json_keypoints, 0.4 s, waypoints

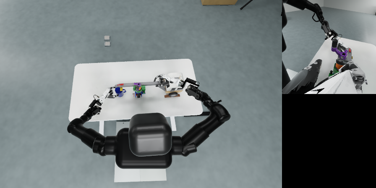R 415 -88 312, -30 91 -28, 94 34 9, 30, tips -17 118 199, -17 166 214, -29 117 165, -49 121 160, -70 124 156. L 447 224 66, 26 -93 -26, 96 27 0, 60, tips 18 91 206, 19 179 207, 30 114 158, 51 119 153, 72 125 149. Camera 2 26 1207, 35 -1 -94, 0 -100 1
{"right": {"points": [451.5, -197.7, 344.7, 391.8, -96.6, 309.3, 438.9, -79.6, 314.0], "thumb": [-17.2, 118.3, 199.1], "index": [-17.4, 166.0, 214.3], "middle": [-28.7, 117.2, 164.8], "ring": [-49.4, 121.1, 159.9], "little": [-69.8, 124.1, 155.5]}, "left": {"points": [415.5, 336.2, 97.0, 485.2, 235.2, 66.3, 408.0, 213.7, 66.3], "thumb": [18.1, 90.8, 205.9], "index": [19.3, 178.9, 207.3], "middle": [30.2, 114.3, 157.6], "ring": [51.0, 119.3, 153.0], "little": [71.7, 124.6, 148.8]}}

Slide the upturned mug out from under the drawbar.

{"right": {"points": [451.4, -197.7, 344.5, 388.9, -97.6, 308.9, 441.6, -78.7, 314.1], "thumb": [-17.2, 118.7, 198.9], "index": [-17.4, 165.6, 214.3]}, "left": {"points": [382.6, 384.3, 97.8, 431.4, 277.4, 67.6, 396.9, 267.6, 67.6], "index": [19.4, 178.5, 207.5], "middle": [30.1, 114.3, 157.4]}}
